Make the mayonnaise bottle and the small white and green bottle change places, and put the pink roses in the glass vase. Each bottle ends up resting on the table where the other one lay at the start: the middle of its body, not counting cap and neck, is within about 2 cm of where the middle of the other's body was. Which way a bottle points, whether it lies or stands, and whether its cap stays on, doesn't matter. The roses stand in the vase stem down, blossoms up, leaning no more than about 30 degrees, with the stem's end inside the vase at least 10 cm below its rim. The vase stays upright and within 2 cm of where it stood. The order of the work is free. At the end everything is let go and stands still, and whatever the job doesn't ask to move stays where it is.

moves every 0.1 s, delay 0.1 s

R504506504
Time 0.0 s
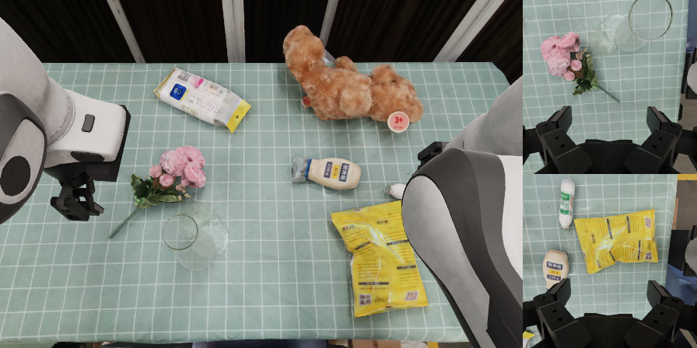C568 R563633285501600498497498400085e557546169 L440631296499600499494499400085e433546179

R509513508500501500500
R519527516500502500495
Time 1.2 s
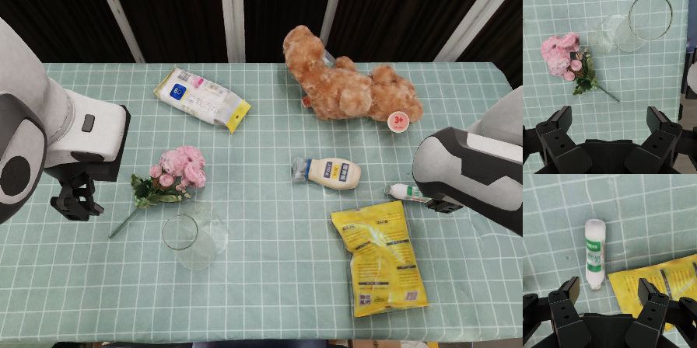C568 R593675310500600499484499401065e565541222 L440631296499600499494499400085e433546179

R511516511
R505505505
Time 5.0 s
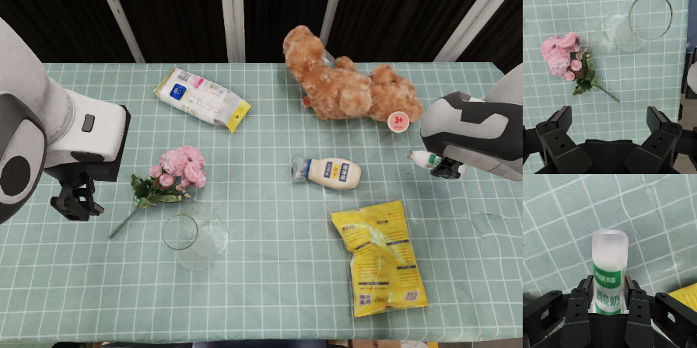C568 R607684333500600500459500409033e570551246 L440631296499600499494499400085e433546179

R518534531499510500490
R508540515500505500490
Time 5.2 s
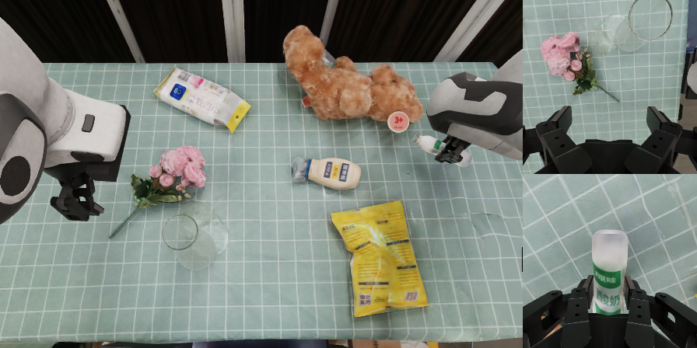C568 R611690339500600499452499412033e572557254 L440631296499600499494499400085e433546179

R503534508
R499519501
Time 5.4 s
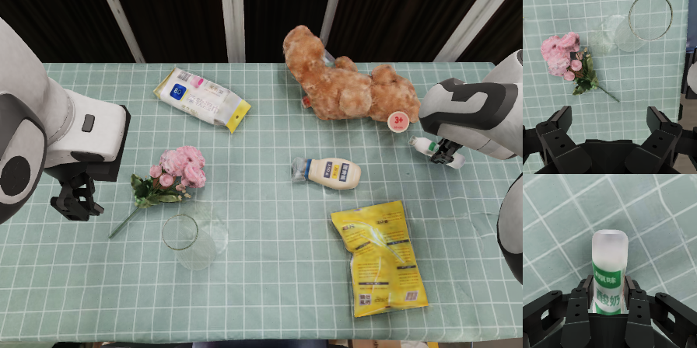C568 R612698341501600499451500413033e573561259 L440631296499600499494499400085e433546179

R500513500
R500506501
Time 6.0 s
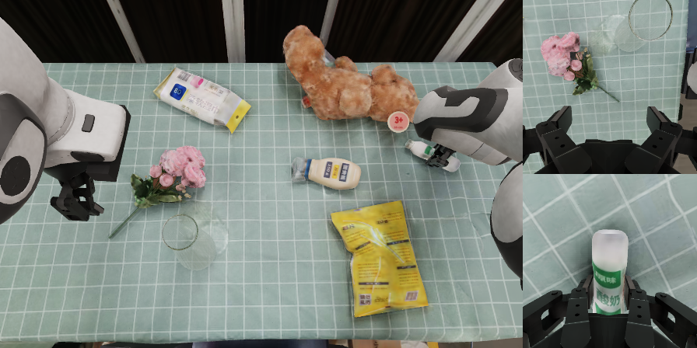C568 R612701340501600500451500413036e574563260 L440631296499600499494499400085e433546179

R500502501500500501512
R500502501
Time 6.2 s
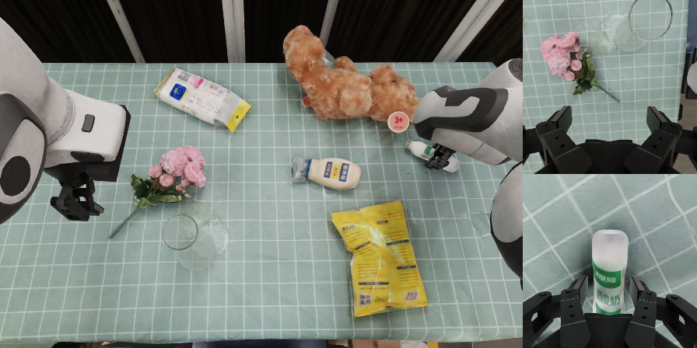C568 R612701341500600500451500413052e574563260 L440631296499600499494499400085e433546179

R500502500
R499502501
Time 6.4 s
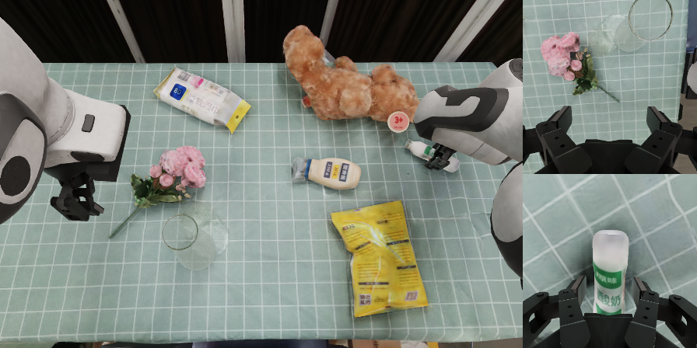C568 R612701341500600499451500413052e574563260 L440631296499600499494499400085e433546179

R499502501
R499502501
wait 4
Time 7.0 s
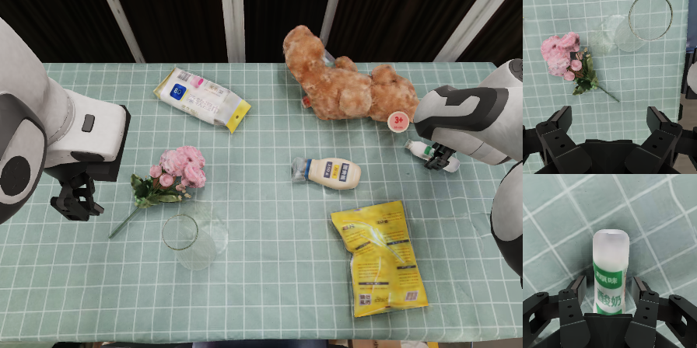C568 R612701341500600499451499413052e574563260 L440631296499600499494499400085e433546179

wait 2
R500491500
R500482500
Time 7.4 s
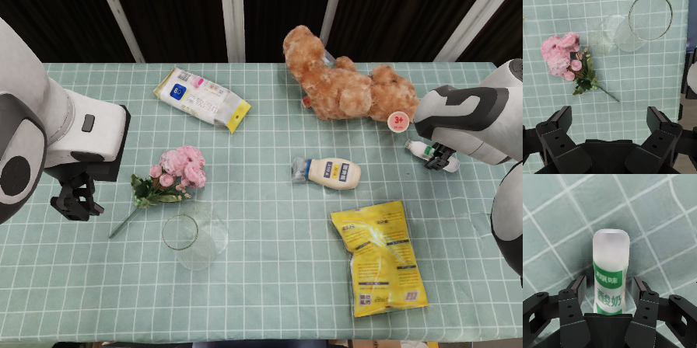C568 R612701341500600499451499413052e574563260 L440631296499600499494499400085e433546179

R498464499
R497453496
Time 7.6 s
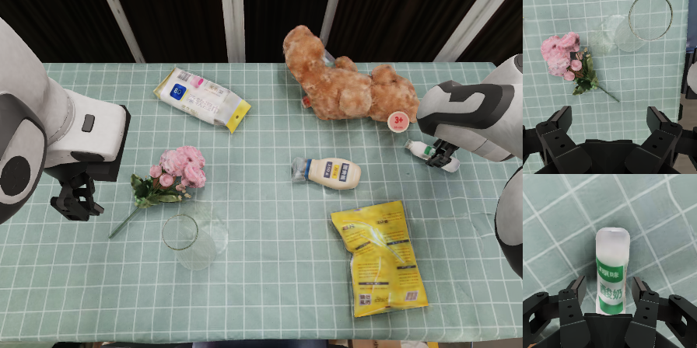C568 R612694341499600500451499413052e573560257 L440631296499600499494499400085e433546179

R480456490500498499504
R463465484500496499500
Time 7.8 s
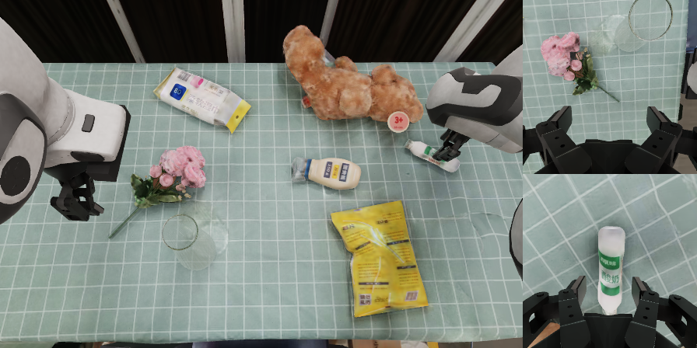C568 R610686341499600500452499412052e572556253 L440631296499600499494499400085e433546179

R446486481500494499509
R443497481500494499506
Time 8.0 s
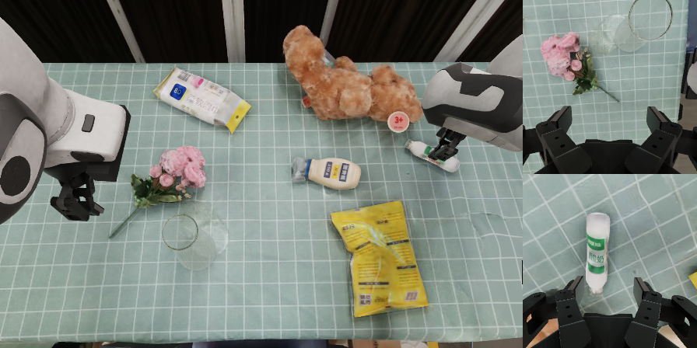C568 R601680338499600500455499411057e569551247 L440631296499600499494499400085e433546179

R443503485500494499510
R443502487500493499506
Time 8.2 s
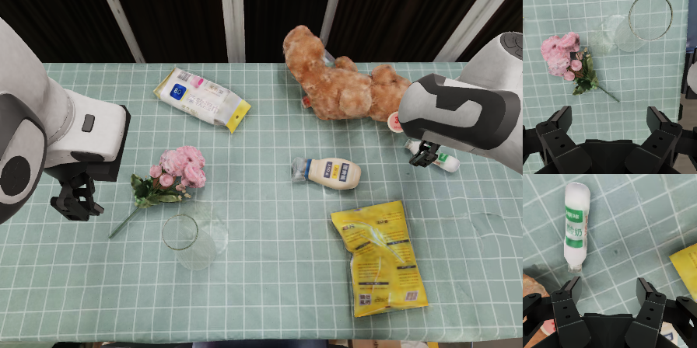C568 R586681333499600499461499408064e564548242 L440631296499600499494499400085e433546179

R442499491501493499510
R442500492501494499506
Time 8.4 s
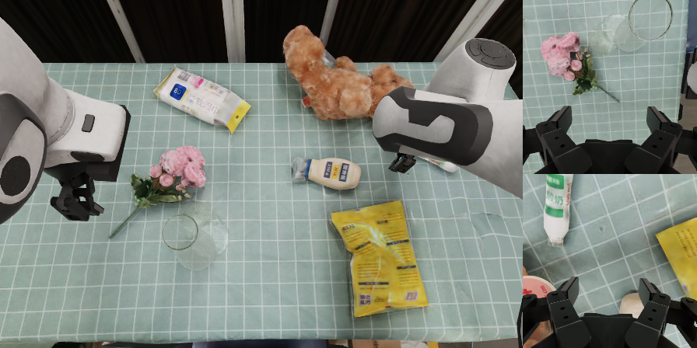C568 R577680332499600499465499406068e562547240 L440631296499600499494499400085e433546179

R442501495500494499509
R442500497500494500505
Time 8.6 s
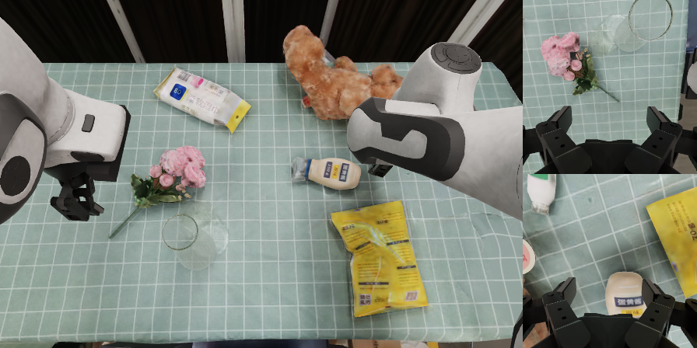C568 R564681330500600499470499405074e559546238 L440631296499600499494499400085e433546179

R447499500500494500508
R454499500500495500505
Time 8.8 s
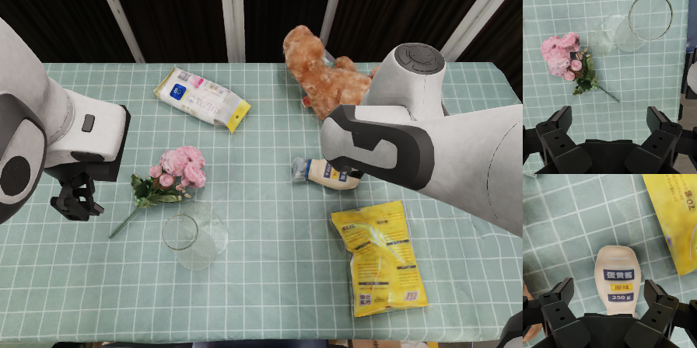C568 R552681330500600499474499403079e557546238 L440631296499600499494499400085e433546179

R469500501500497499505
R480501502500498499500
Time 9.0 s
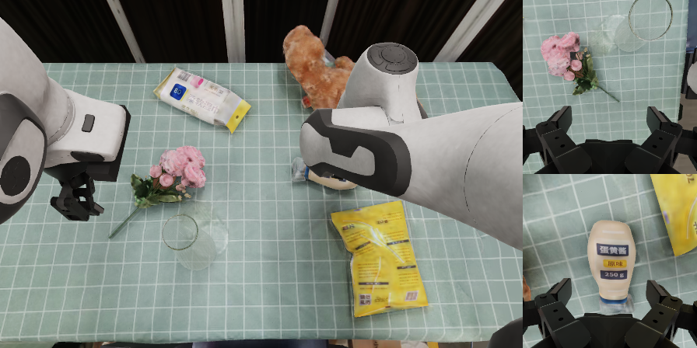C568 R543680330499600499478499403083e555546238 L440631296499600499494499400085e433546179

R493501501
hold
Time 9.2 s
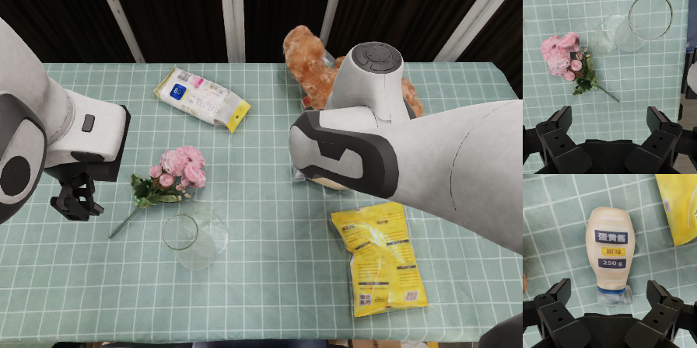C568 R540681330500600499479499402085e554546239 L440631296499600499494499400085e433546179

hold
hold
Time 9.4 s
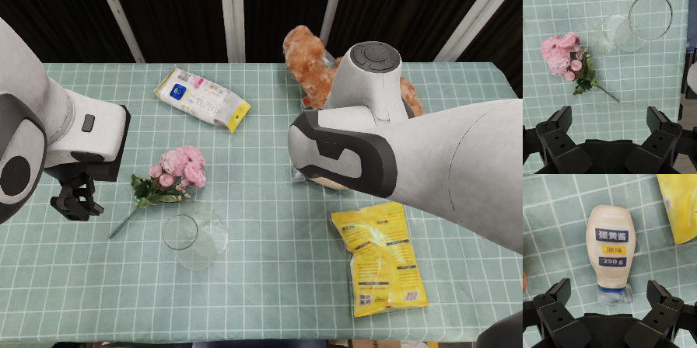C568 R539681330500600499479499402085e554546239 L440631296499600499494499400085e433546179

R501507499
R501513499
R500527499
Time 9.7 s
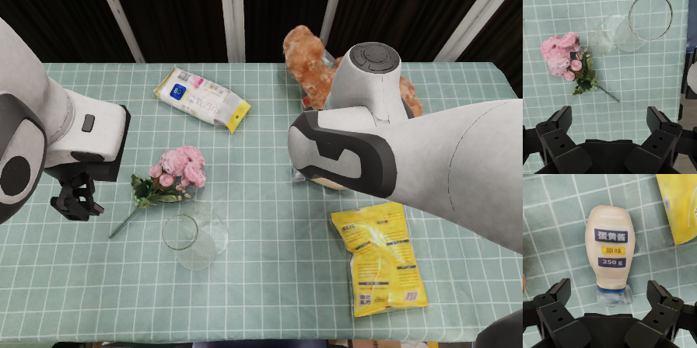C568 R539683330500600499479499402085e553547240 L440631296499600499494499400085e433546179

R499536500
R499537500
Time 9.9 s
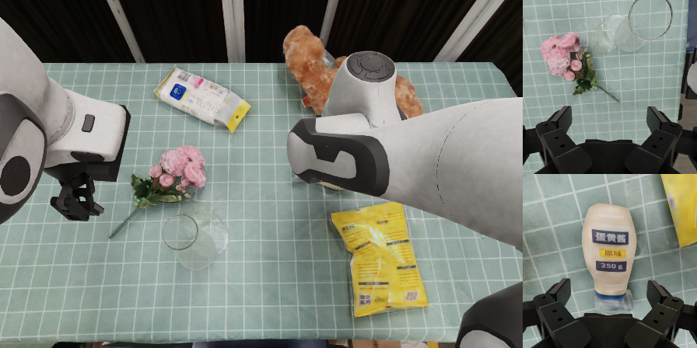C568 R539688329500600499479499402085e553549243 L440631296499600499494499400085e433546179

R499532501
R499520502
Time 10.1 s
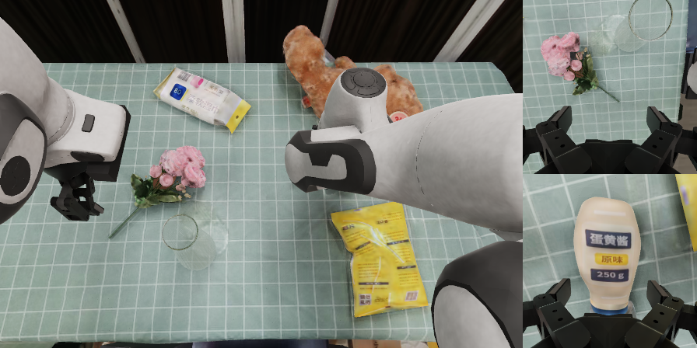C568 R539697329500600499479499402085e552552249 L440631296499600499494499400085e433546179

R499514501
R500507501501500500460
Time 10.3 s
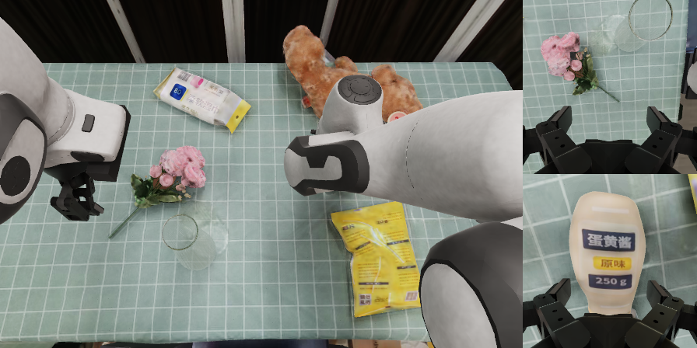C568 R539700329500600499479499402085e552554251 L440631296499600499494499400085e433546179

R500503501501500500460
R500500501500500500460
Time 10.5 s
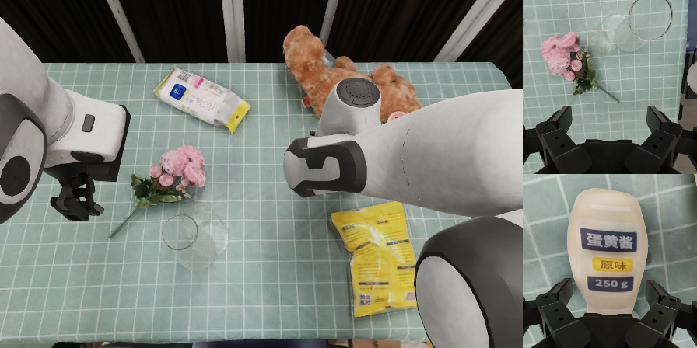C568 R539701329500600499479499402077e552554252 L440631296499600499494499400085e433546179

R500500500500500500460
R500500500500500500460
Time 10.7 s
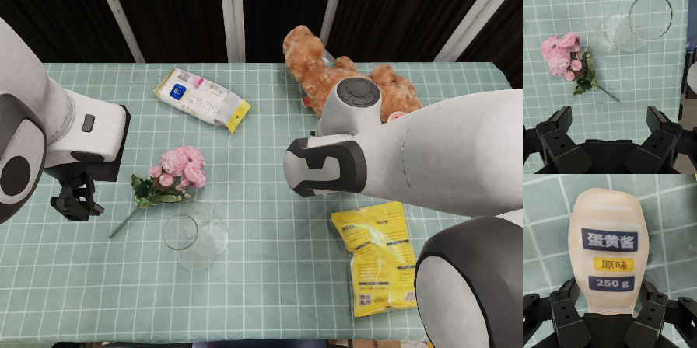C568 R539700330500600499479499402064e552554252 L440631296499600499494499400085e433546179

R500501500500500500460
R500501500500500500460
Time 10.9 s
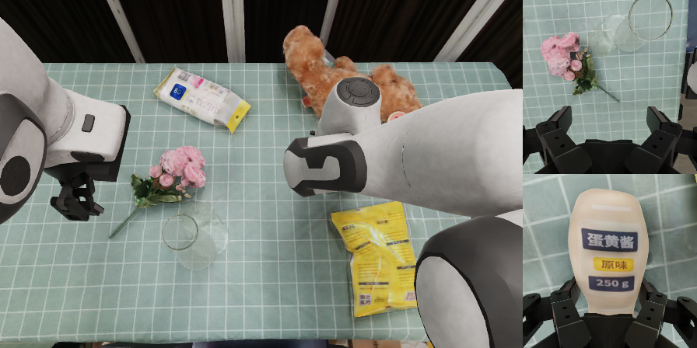C568 R539700330500600499479499402063e552554252 L440631296499600499494499400085e433546179

R500494500
R500487500
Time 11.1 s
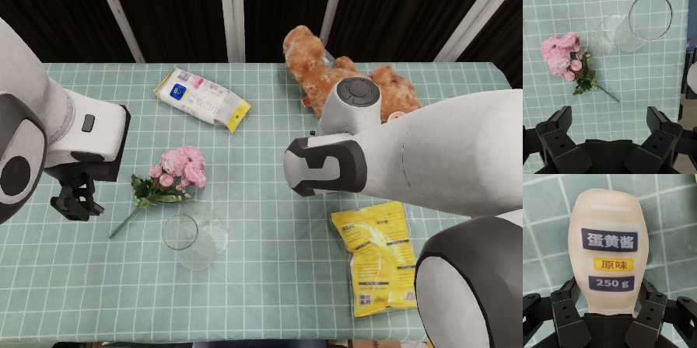C568 R539700330500600499479499402063e552554251 L440631296499600499494499400085e433546179

R500475500
R500468499
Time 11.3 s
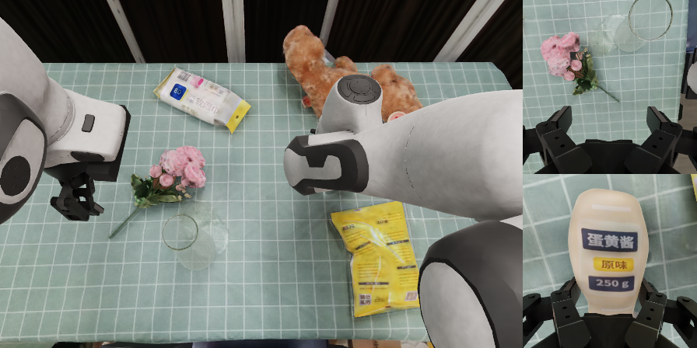C568 R539697330500600499479499402063e552553250 L440631296499600499494499400085e433546179

R500474498
R500483498
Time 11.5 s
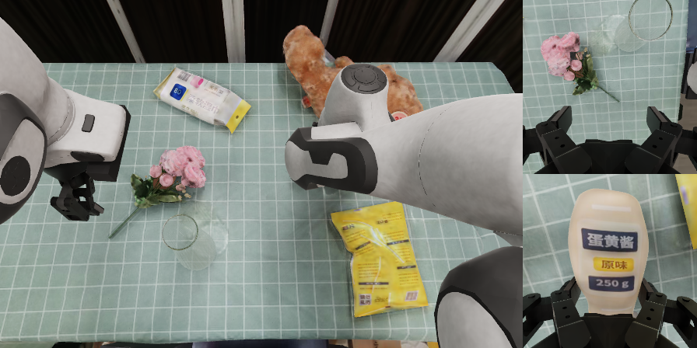C568 R539691330500600499479499402063e553550246 L440631296499600499494499400085e433546179

R500494499
R500498499
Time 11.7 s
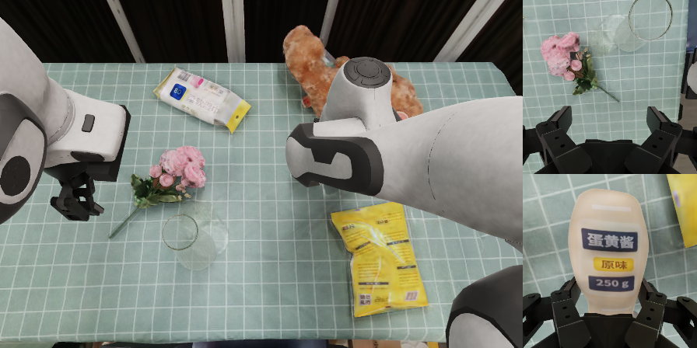C568 R539688330500600499479499402063e553549244 L440631296499600499494499400085e433546179

hold
hold
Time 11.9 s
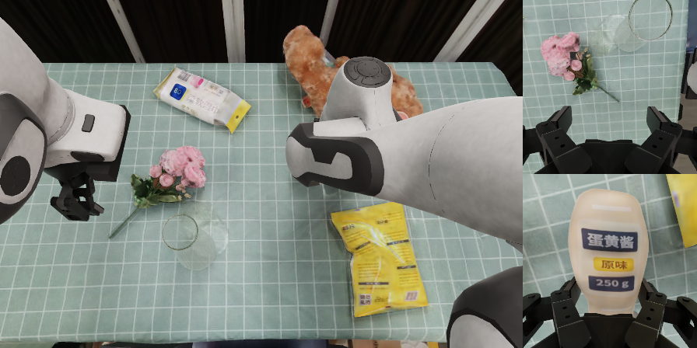C568 R539688330500600499479499402063e553549244 L440631296499600499494499400085e433546179

hold
hold
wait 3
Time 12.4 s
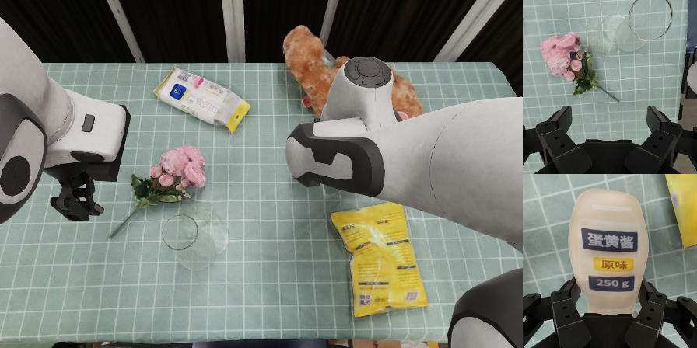C568 R539688329500600499479499402063e553549243 L440631296499600499494499400085e433546179

hold
R507497499500503500490
R514495498500507500490
R530491496500513500490
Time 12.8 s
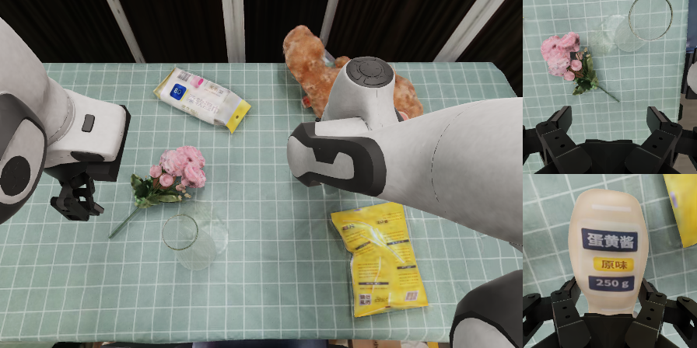C568 R541687329500600499476499403063e553548243 L440631296499600499494499400085e433546179

R539490494500517500490
R549492493500521500490
